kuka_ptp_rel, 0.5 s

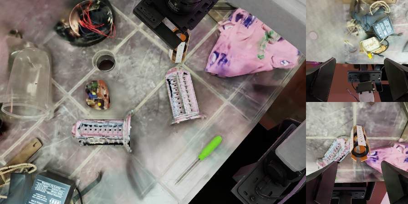R joints -5 98 87 -63 -1 -10, 339 -264 139, 26 -1 -97, 8 -100 3, 77. L joints 11 84 111 -88 6 10, 271 267 309, 49 -1 -87, -1 -100 1, 87. Camera 151 8 743, 19 -20 -96, -71 -71 0

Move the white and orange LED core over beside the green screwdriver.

R: PTP_REL {A1 -0.89, A2 0.02, A3 -0.66, A4 0.80, A5 -0.39, A6 -0.53}
R: GRIP(77.0)
